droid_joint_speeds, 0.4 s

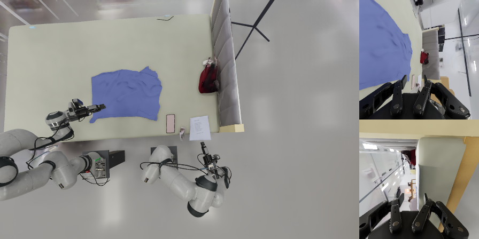R joints -123 54 9 -118 46 94 -77, 91 -650 22, 96 26 -7, -8 2 -100, 64. L joints -62 -10 64 -157 -92 121 67, 422 99 234, 30 -91 -30, 0 -31 95, 55. Camera 183 -469 1315, 10 0 -100, -6 -100 -1

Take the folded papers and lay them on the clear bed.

[0.02, 0.00, -0.02, 0.00, 0.01, -0.01, -0.02, 0.28, 0.00, 0.00, 0.00, 0.00, 0.00, 0.00, 0.00, 0.39]
